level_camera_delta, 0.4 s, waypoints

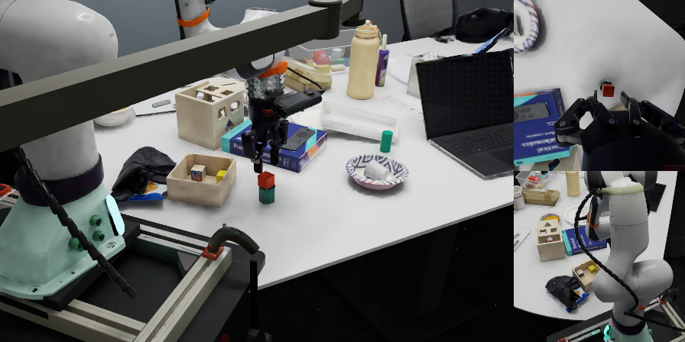R 25 575 1009, 4 99 -12, -64 -7 -76, 58. Camera 666, 0 50 86, 100 0 0

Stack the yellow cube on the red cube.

R472435537521463489488
